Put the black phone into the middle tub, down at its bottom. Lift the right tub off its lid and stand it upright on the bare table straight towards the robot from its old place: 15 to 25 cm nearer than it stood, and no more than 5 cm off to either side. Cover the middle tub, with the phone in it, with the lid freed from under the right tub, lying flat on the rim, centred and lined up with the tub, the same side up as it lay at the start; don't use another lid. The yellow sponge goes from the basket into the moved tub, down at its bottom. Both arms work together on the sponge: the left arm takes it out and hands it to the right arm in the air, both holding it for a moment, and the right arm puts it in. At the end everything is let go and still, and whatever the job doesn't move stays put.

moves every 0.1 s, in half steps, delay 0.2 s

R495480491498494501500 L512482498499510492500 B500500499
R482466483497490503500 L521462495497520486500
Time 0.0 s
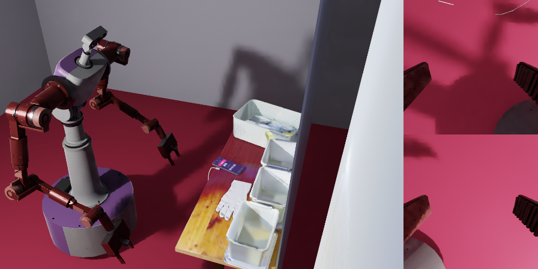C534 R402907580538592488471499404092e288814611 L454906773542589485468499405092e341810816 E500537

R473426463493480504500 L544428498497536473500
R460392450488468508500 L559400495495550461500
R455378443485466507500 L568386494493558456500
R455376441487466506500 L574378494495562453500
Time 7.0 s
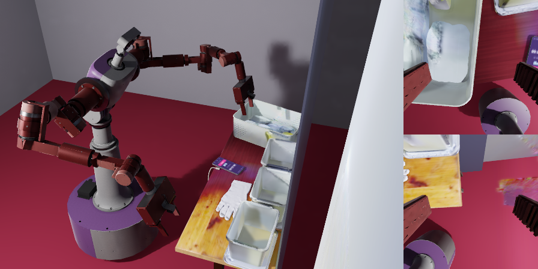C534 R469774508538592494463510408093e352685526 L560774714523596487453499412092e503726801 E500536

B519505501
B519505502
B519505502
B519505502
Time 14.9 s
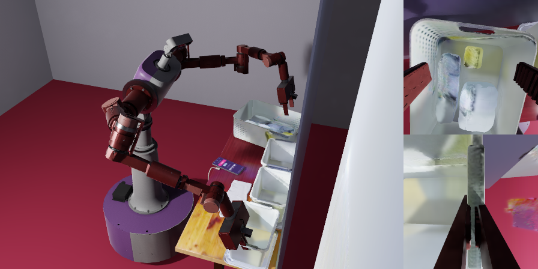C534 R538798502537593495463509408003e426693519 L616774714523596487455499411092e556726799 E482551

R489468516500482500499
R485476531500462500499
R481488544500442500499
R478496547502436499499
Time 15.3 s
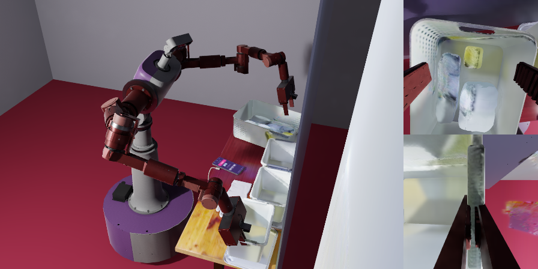C534 R536793504537593498476508403003e423693519 L616774714523596487455499411092e556726799 E482551

R478498547502434499499
R478500550503434501499
R476500551501432502499
R476500551501432502499
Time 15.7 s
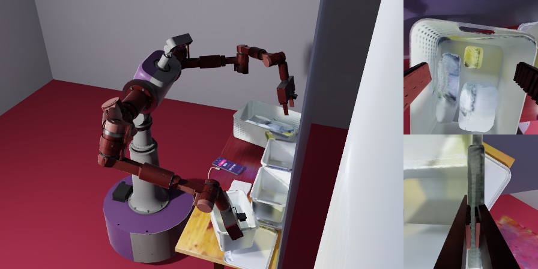C534 R531791514534593517527508404003e420697517 L616774714523596487455499411092e556726799 E482551

R476500551501432502499
R478502550500436500499
R477504546500440500499
R477520534501458502499
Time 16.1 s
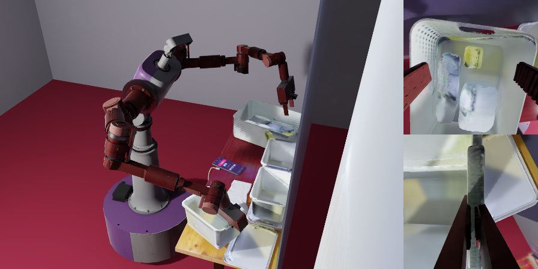C534 R526792525520593531572508431003e424700517 L616774714523596487455499411092e556726799 E482551

R477534524501476502499
R484536515500488500499
R490532507
R496520500
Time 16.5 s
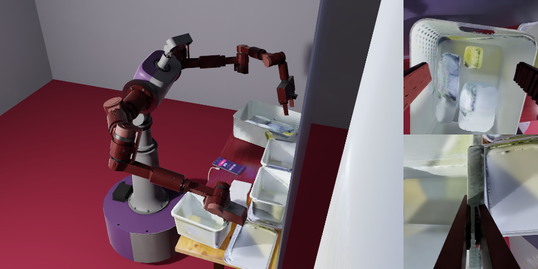C534 R521796532510593535588508454003e427701517 L616774714523596487455499411092e556726799 E482551

R500510500
R500504500500500500540
R500500500500500500540
R500500500500500500525
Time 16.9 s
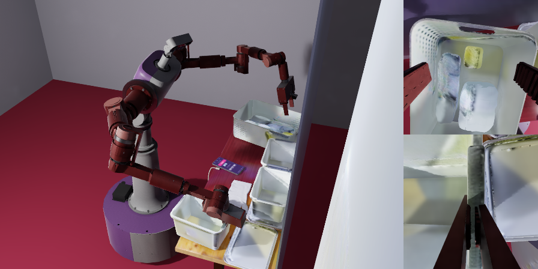C534 R521800532510593536588508454012e427702517 L616774714523596487455499411092e556726799 E482551

R500500500500500500505
hold
hold
hold
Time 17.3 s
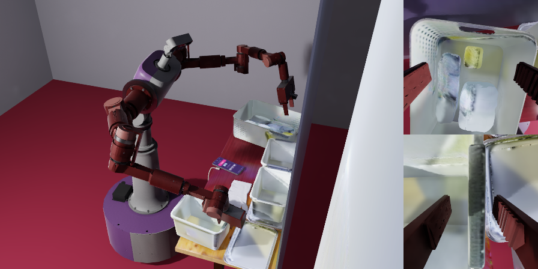C534 R521800532510593536588508454046e427702517 L616774714523596487455499411092e556726799 E482551

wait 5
R498486494
R497472488
R500452496502494499500
R499440503502490499500
R509454544499476498510
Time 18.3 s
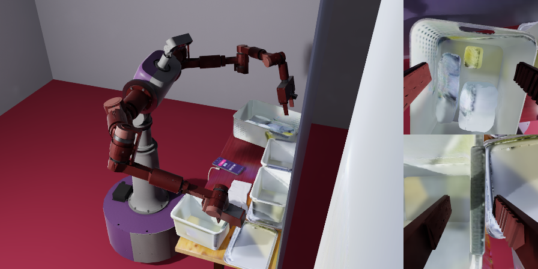C534 R520796531509593536589509455046e427701517 L616774714523596487455499411092e556726799 E482551

R519470585498464497510
R527482611500456496511
R529490622498452494509
R527492623498452494510
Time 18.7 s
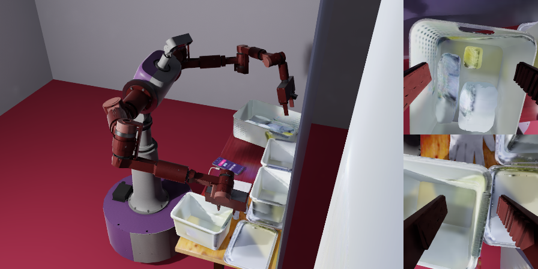C534 R522788543503593537596507474058e431698519 L616774714523596487455499411092e556726799 E482551

R526492621500454496508
R527492623498454497511
R527492626498452497509
R527494626500452496511
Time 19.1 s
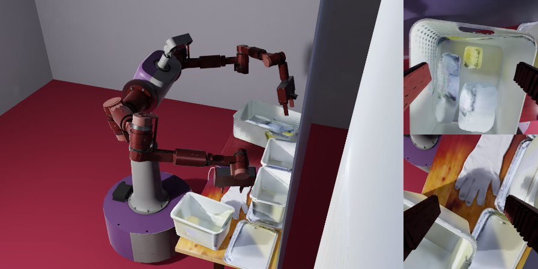C534 R528785569494593536600503509074e446696525 L616774714523596487455499411092e556726799 E482551

R527496626500452496509
R526508621498456497506
R526522614498462497500
R525540612498466497500
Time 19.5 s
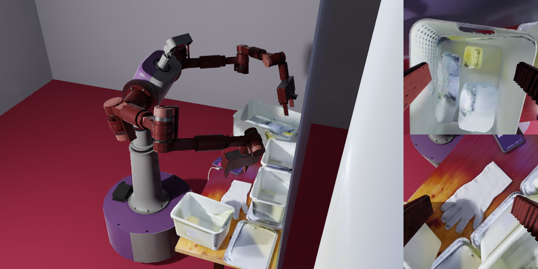C534 R534785597485594531590500544090e465696536 L616774714523596487455499411092e556726799 E481551

R523554613496468498500
R523560613496468498500
R524560613496468498500
R522554607496470498500
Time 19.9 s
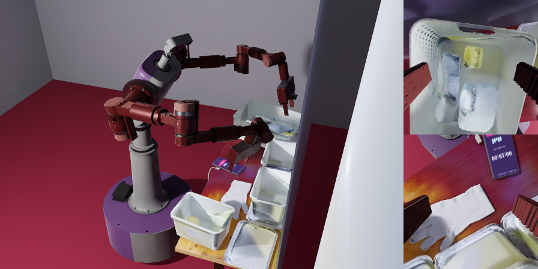C534 R540794620480595524575500566092e482700552 L616774714523596487455499411092e556726799 E481551

R520550601498472497500
R513538572499480498500
R507524548499488498500
R502512522
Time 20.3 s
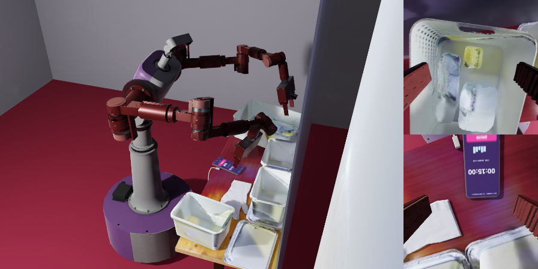C534 R545805642478596517559499581092e495708571 L616774714523596487455499411092e556726799 E481551

R499504506
hold
hold
R501516502
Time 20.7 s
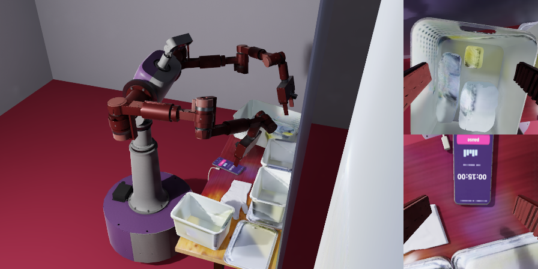C534 R545807647478596516556500583092e498710576 L616774714523596488455499410092e556726799 E481551

R502534503499500503500
R494558506
R488574510
R489558509
R490538506
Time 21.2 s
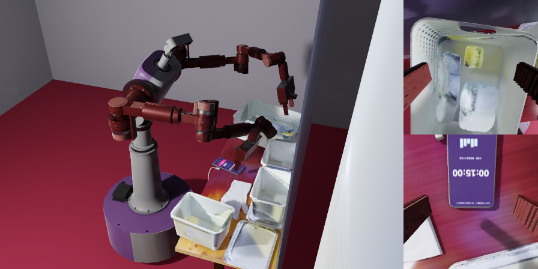C534 R545816648477596516556500583092e499715578 L616774714523596488455499410092e556726799 E481551

R493522504
R497510502
R498504501500502500460
R500500500500502500460
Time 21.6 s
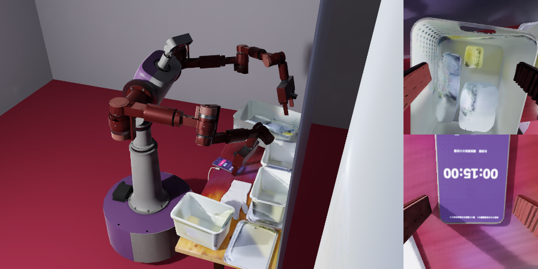C534 R544824649477596516556500583092e499720578 L616774714523596488455499410092e556726799 E481551

R502500499500500500460
R500500500500500500460
R500498500500500500460
hold
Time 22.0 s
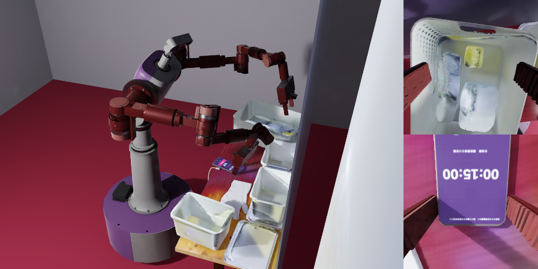C534 R543824649477596516557500582074e499720578 L616774714523596488455499410092e556726799 E481551

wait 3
R500490500
R500480500
R495444489499506498490
R493412478497510499490
R492392465496514498490
R489382457496518498490
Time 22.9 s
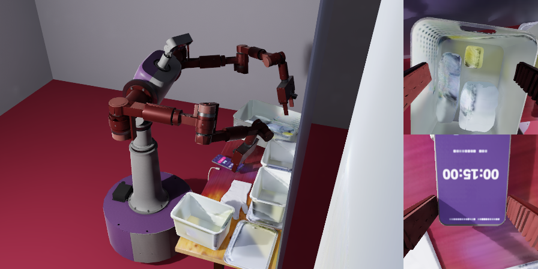C534 R542817647477596515559501581074e498715575 L616774714523596488455499410092e556726799 E481551

R493382452496520498490
R497388447495522496490
R520416428492534495490
R541442409490546495490
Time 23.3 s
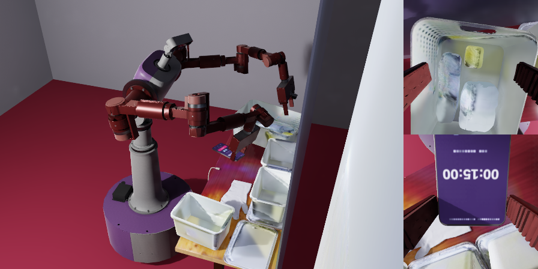C534 R540792638481597515570503572074e491700566 L616774714523596488455499410092e556726799 E481551

R557462397488554493490
R566474391487558494490
R566478391487558494490
R566480391487556494490
